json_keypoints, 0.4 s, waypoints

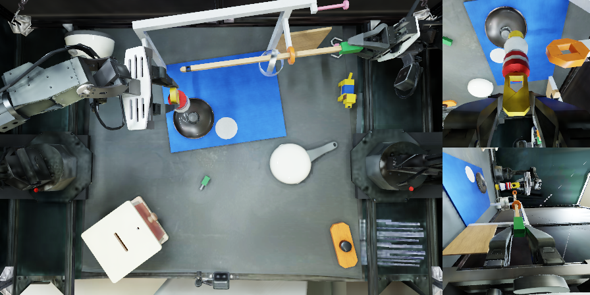R 271 -288 226, -14 99 1, 1 0 100, 20. L 151 95 246, 8 -45 -89, 100 3 7, 32. Camera 3 -10 870, 6 1 -100, 0 -100 -1
{"right": {"points": [288.0, -406.8, 225.2, 270.6, -287.9, 206.0, 271.1, -288.1, 245.9]}, "left": {"points": [141.8, 148.8, 353.0, 176.9, 95.9, 247.9, 125.6, 94.5, 244.1]}}

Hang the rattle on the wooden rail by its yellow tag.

{"right": {"points": [288.1, -406.8, 225.4, 270.7, -288.0, 212.3, 271.0, -288.0, 239.7]}, "left": {"points": [156.2, 152.7, 342.9, 181.4, 100.5, 235.9, 141.4, 96.0, 236.3]}}
